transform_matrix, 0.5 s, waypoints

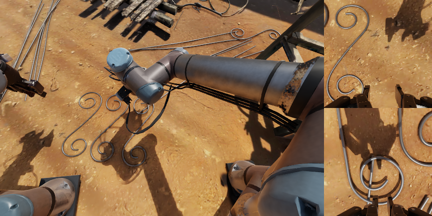R 427 43 76, 8 -14 -99, 76 64 -3, 17. L 422 492 174, 0 0 -100, 11 99 0, 45. Camera 117 -8 673, 38 -7 -92, -8 -100 4
right matrix: -0.640 0.764 0.082 0.427 0.752 0.644 -0.138 0.043 -0.158 -0.027 -0.987 0.076; gripper: 0.017
left matrix: -0.994 0.112 -0.003 0.422 0.112 0.994 0.001 0.492 0.003 0.000 -1.000 0.174; gripper: 0.045

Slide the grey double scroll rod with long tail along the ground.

right matrix: -0.555 0.818 0.148 0.538 0.773 0.573 -0.273 -0.136 -0.308 -0.037 -0.951 0.097
left matrix: -0.994 0.112 -0.004 0.422 0.112 0.994 0.001 0.492 0.004 0.000 -1.000 0.174
